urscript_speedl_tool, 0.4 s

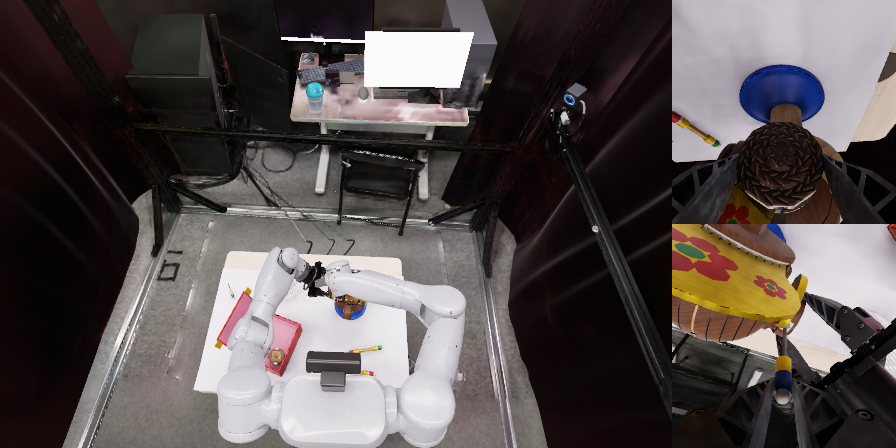R -24 1258 576, -14 90 42, -95 0 -32, 11. L -28 1356 577, 64 75 -13, 19 0 98, 58. Camera 1518, -1 84 54, 100 1 0

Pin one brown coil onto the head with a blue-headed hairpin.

speedl(in_tool([0.007, 0.000, 0.015, 0.00, 0.00, 0.00]), a=5) # right
rq_move(255) # right
speedl(in_tool([0.000, 0.000, 0.000, 0.00, 0.00, 0.00]), a=5) # left
rq_move(74) # left
